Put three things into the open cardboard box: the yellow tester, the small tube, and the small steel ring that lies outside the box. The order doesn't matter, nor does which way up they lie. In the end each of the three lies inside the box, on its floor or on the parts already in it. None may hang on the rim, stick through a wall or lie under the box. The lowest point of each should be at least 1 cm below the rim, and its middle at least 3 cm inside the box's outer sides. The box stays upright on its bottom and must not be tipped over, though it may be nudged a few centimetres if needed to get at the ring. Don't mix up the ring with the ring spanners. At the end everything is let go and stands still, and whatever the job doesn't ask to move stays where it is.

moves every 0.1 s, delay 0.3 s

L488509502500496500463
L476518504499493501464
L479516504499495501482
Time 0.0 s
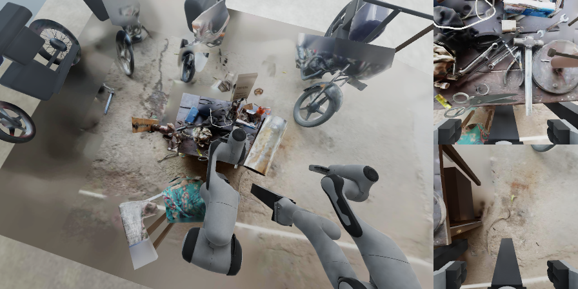C580 R674714240499600498596501471078e639626131 L528713284501600497596498473079e496626175

L482514504499496500500
L479515503500494500506
L469522504499492501500
L481516503500495501500
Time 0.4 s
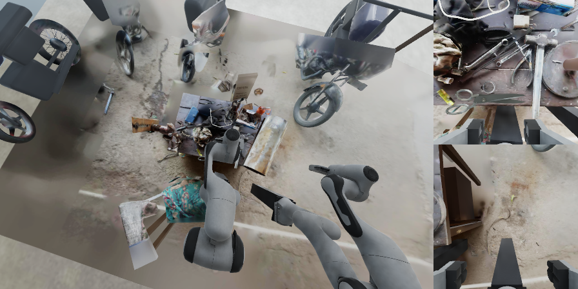C580 R674714240499600498596501471078e639626131 L521719285501600495598498481039e498625177

L484513503500496501500
L478516502500494501500
L468523502499492501500
L480515503499495500500
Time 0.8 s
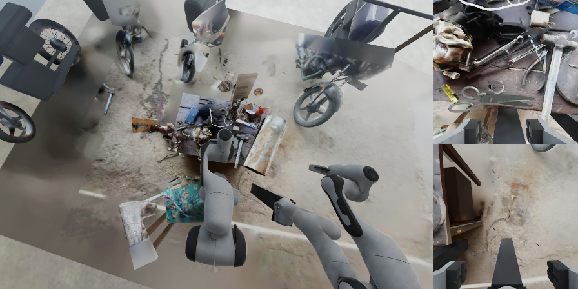C580 R674714240499600498596501471078e639626131 L512725286500600495599499490041e500624181

L483513502499496500500
L478515501500494501500
L468523501499493501500
L480516501499496500500
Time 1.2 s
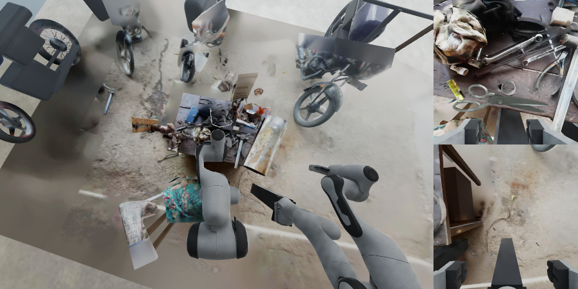C580 R674714240499600498596501471078e639626131 L502732286500600494600499499041e501622186

L482513501500496500500
L477515500500494501500
L468522498499494501500
L481515500499497500500
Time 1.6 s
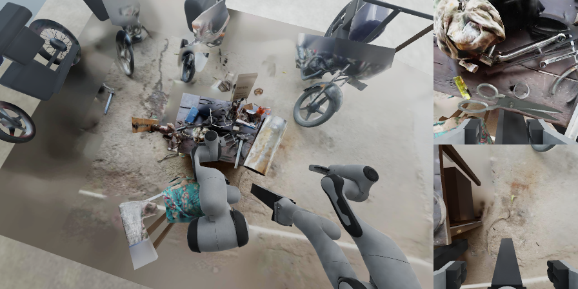C580 R674714240499600498596501471078e639626131 L492739287501600493600500509041e501620195

L483513501500496500500
L478516499500493500500
L469524497499492501500
L480516499499496501500
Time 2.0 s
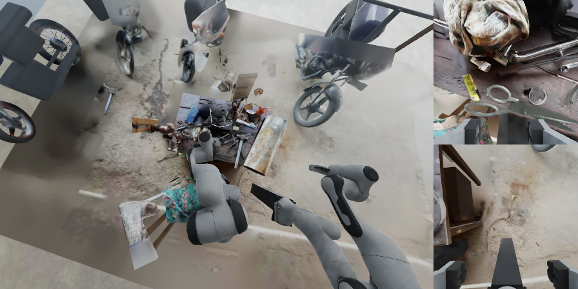C580 R674714240499600498596501471078e639626131 L483746286501600492599501516041e501620203

L484514500499496500500
L479518497500494500500
L472525496500493500500
L482518499500495500500
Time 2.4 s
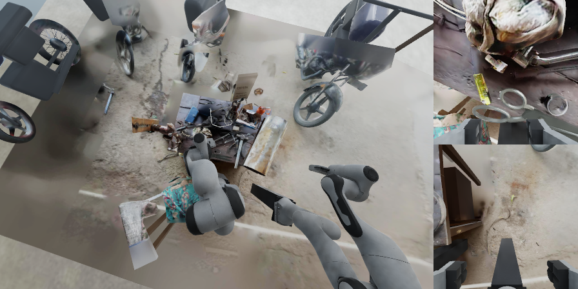C580 R674714240499600498596501471078e639626131 L474753285501600491597501525041e499620213

L490513500499497500500
L491514499499497500500
L489517498500497500500
L490514499500498500500
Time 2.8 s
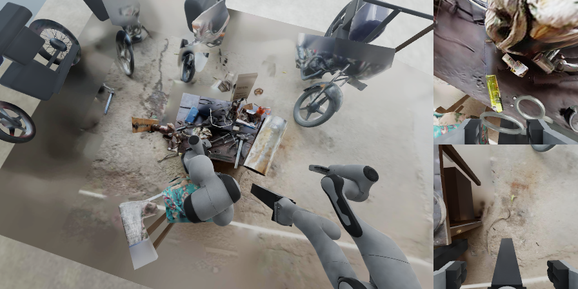C580 R674714240499600498596501471078e639626131 L466761283502600490594502533041e496621221

L493509500
L494507500500499500500
L496508500
L497508499
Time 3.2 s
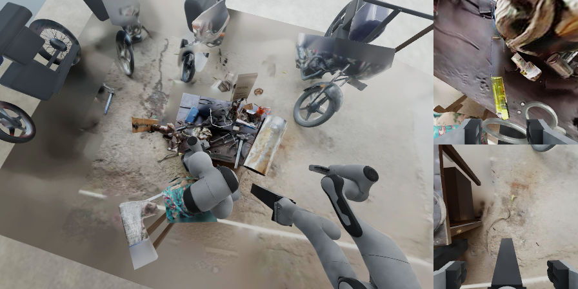C580 R674714240499600498596501471078e639626131 L462766283502599490593502536041e495623228

L497508499
L497508500500499500500
L498507500
L499503501
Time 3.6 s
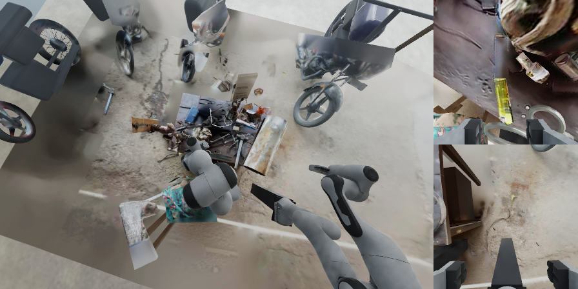C580 R674714240499600498596501471078e639626131 L461770282502599490593502537041e495624232

hold
hold
hold
hold
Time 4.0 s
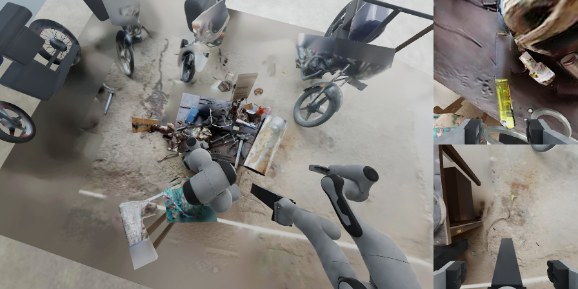C580 R674714240499600498596501471078e639626131 L460771282502599490593502538041e494626235

L500510500500495499500
L500519500501489498500
L499528500501492499500
L500528500500496500500
L501522500
L500517500
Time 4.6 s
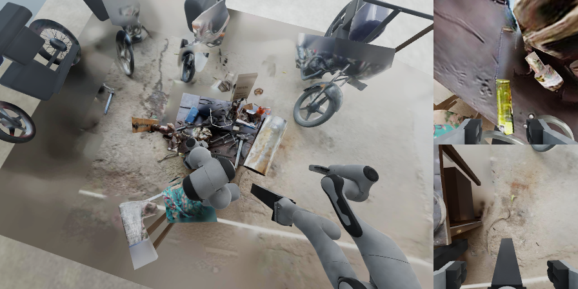C580 R674714240499600498596501471078e639626131 L460778281505599491588500547041e493628240

L499511499
L499508499
L500503501501500500495
L500502501500500500495
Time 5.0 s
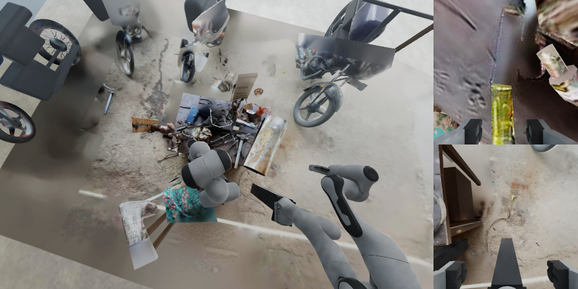C580 R674714240499600498596501471078e639626131 L461784281505599490587500549041e490633248

L499501500500500500491
L499501500500500500491
L499501500500500500495
L500501500500500500491
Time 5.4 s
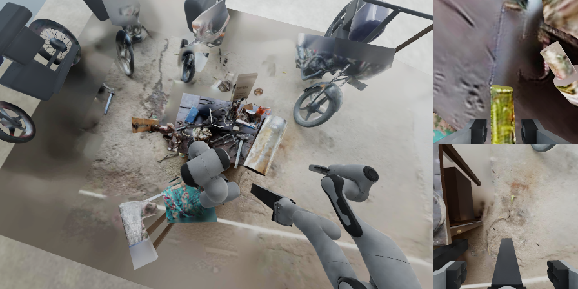C580 R674714240499600498596501471078e639626131 L461786281505599491587500549032e489634249

L500501500500500500491
L500500500500500500491
L500500500500500500495
L500500500500500500495
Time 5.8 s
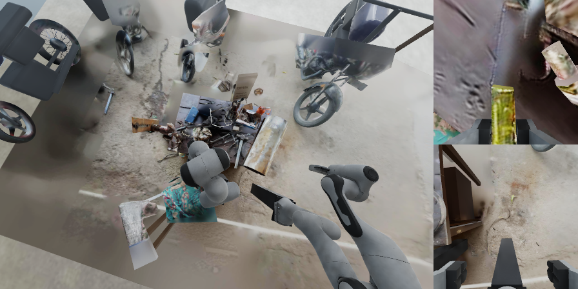C580 R674714240499600498596501471078e639626131 L461786281505599491587500549021e489634250

L503490501500500501495
L505480503500501502506
L515472505500503503500
L521471505499503503500
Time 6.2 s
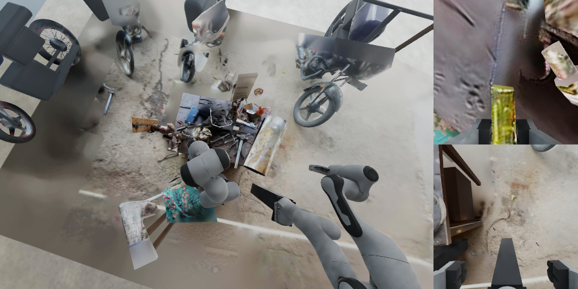C580 R674714240499600498596501471078e639626131 L460785281505599491587500549021e491633248

L518481503499502503500
L511487502499502502500
L503495499
L501498498
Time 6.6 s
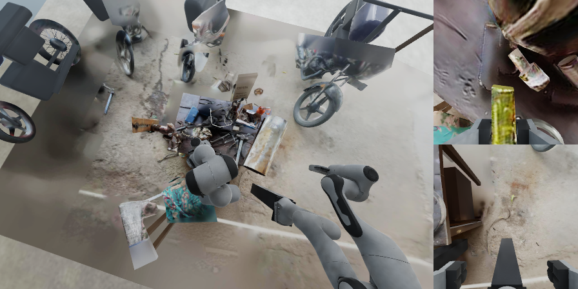C580 R674714240499600498596501471078e639626131 L467776284501600491589503545021e496628241

L501499499
hold
hold
hold
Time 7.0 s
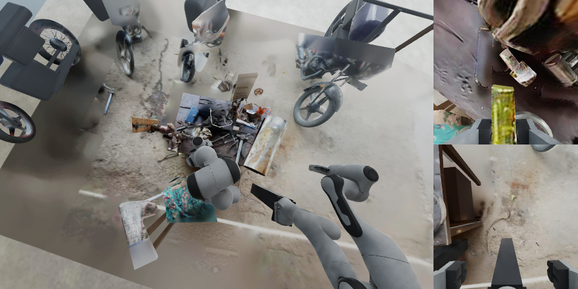C580 R674714240499600498596501471078e639626131 L468774284499600490590505544021e498626238

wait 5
L511493504500501501500
L522485508500503503500
L531482513501504503500
L529486513500503502500
L527489513500503501500
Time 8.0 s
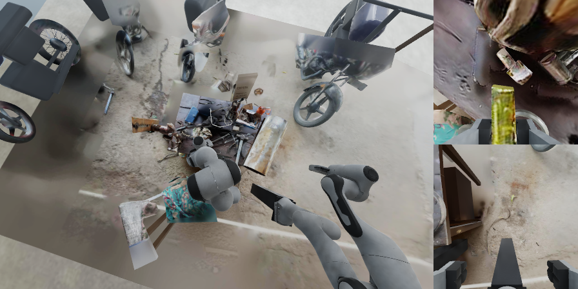C580 R674714240499600498596501471078e639626131 L471772285498600490590506543021e499625236

L519492510
L520493511500501500500
L523494514500502499500
L532492520
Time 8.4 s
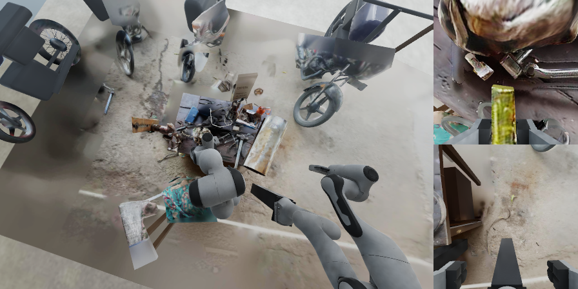C580 R674714240499600498596501471078e639626131 L484766290495599491592508538021e501623229

L523495514500501499500
L518497513500501498500
L522498516501501497500
L532497521500502497500
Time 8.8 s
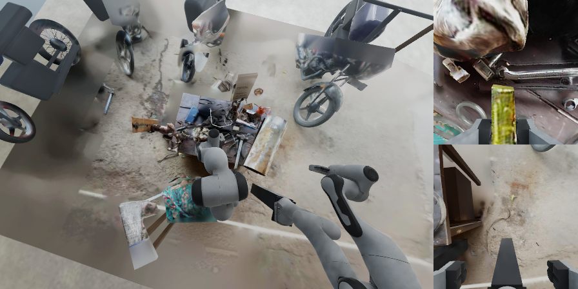C580 R674714240499600498596501471078e639626131 L494763296496600492593507536021e504623228

L523499515
L518500515500500498500
L521499518501500497500
L531499522501501497500
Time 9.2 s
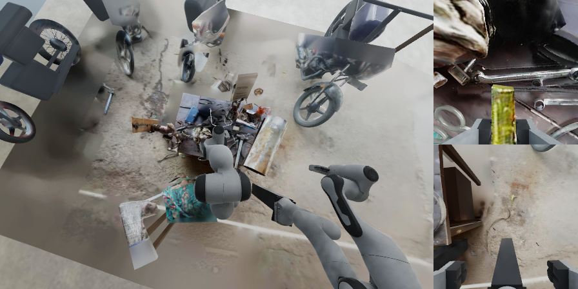C580 R674714240499600498596501471078e639626131 L504761302499600492594504534021e507623230

L523501516
L519501516500500498500
L522500518500500497500
L530499523500501497500
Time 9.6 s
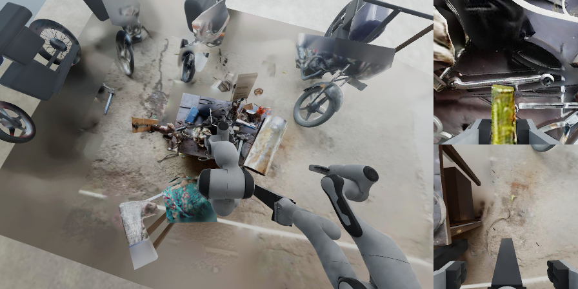C580 R674714240499600498596501471078e639626131 L514760309502600494594501533021e510624234

L522501516
L519501516500500498500
L522500519
L530500524501500498500
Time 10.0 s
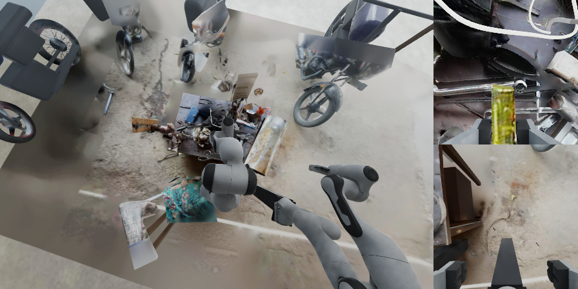C580 R674714240499600498596501471078e639626131 L525760317505600494595498532021e514627238

L521501517
L519501515
L522499518501500499500
L527499520
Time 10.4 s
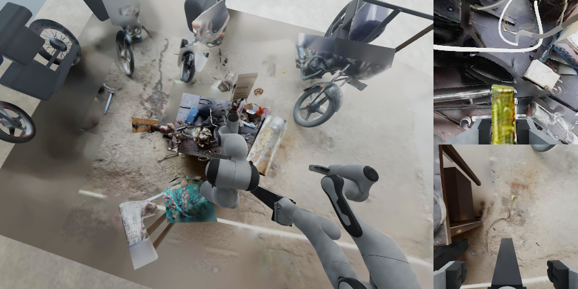C580 R674714240499600498596501471078e639626131 L534759324506600495595496532021e517629242

L527501518501501500500
L526500518
L523499516
L525500515
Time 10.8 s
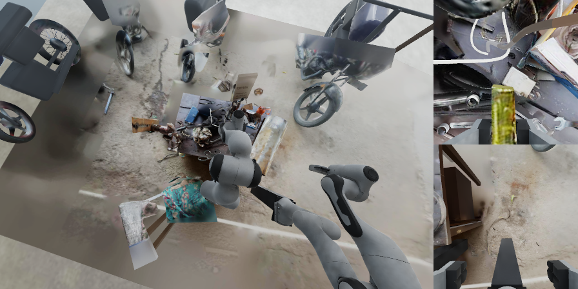C580 R674714240499600498596501471078e639626131 L543758331507600497595494532021e520631246

L526500517501500500500
L524499514
L523500511
L520500511500501500500
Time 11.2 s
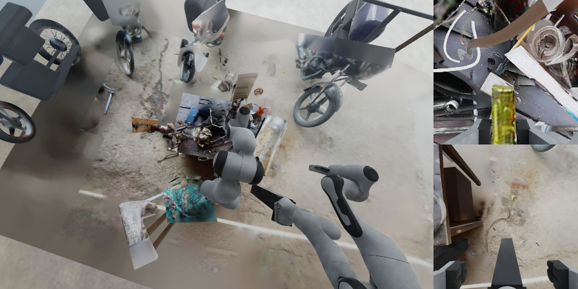C580 R674714240499600498596501471078e639626131 L555757338507600498595494531021e525634249

L525500513
L527502512500501500500
L527504513499502498500
L528504515499503497500
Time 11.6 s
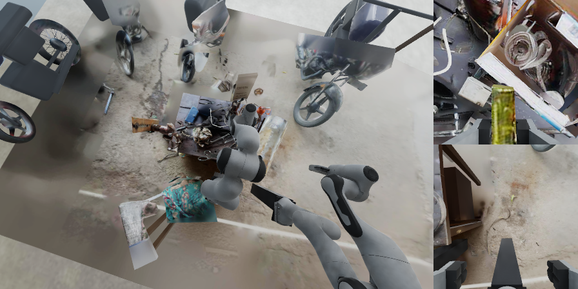C580 R674714240499600498596501471078e639626131 L565756342507600499595494530021e528638252

L529508516498504496500
L529511516497504495500
L526516516496505494500
L523518516496505494500
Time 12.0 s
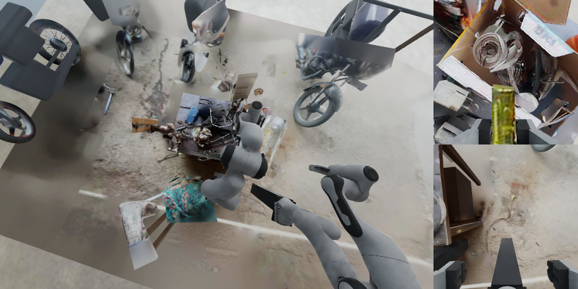C580 R674714240499600498596501471078e639626131 L575757347509600498596492527021e532642256

L513512510497503496500
L510512507497503497500
L509513505497503497500
L510517506498503496500
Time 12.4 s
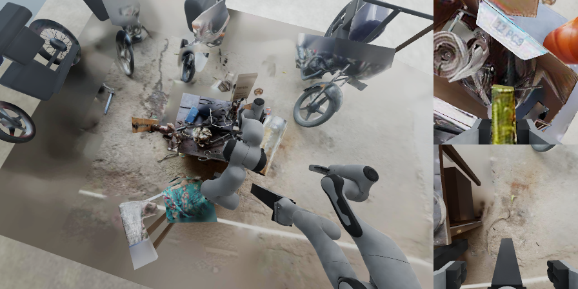C580 R674714240499600498596501471078e639626131 L584763352515599492597487521021e535651263

L507514505499502497500
L505509503499501498500
L504507502499501498500
L504510502
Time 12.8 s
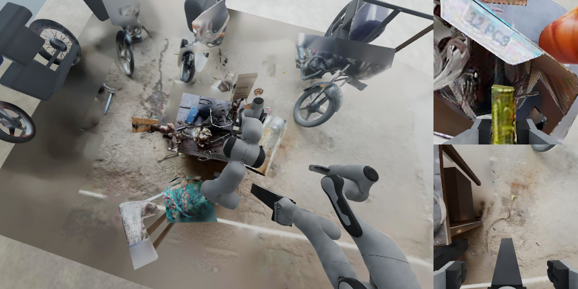C580 R674714240499600498596501471078e639626131 L588768354518598489597484517021e536657267

L502510502499501498500
L502507502
L503506501
L503507500500501499500
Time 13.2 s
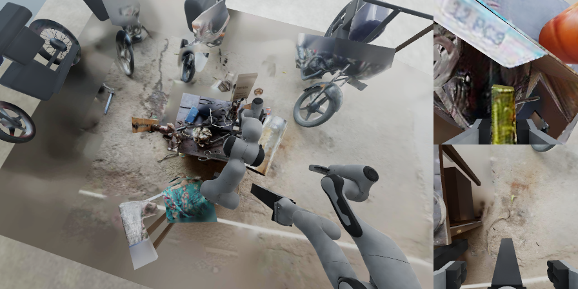C580 R674714240499600498596501471078e639626131 L589771355519597488597483516021e536659269

L502506500
L501504501500500499514
L501502501500500499511
L501502501500500499508
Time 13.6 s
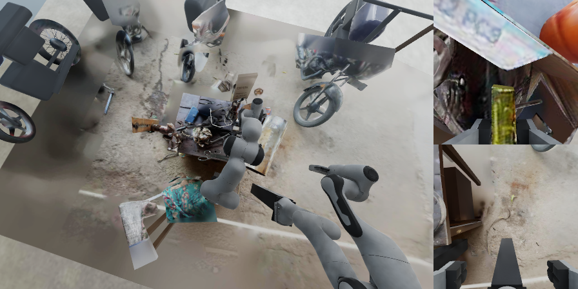C580 R674714240499600498596501471078e639626131 L589774355519597487597483515021e536661270

L501502500
L501502500
hold
hold
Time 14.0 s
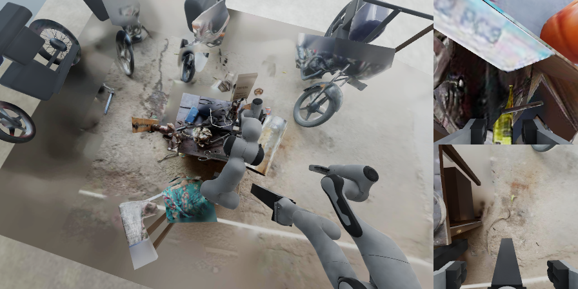C580 R674714240499600498596501471078e639626131 L589774355519597487597483515032e536661270

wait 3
L497490499500499501500
L495479498501498501500
L488470493503496503500
L483470488505495504500
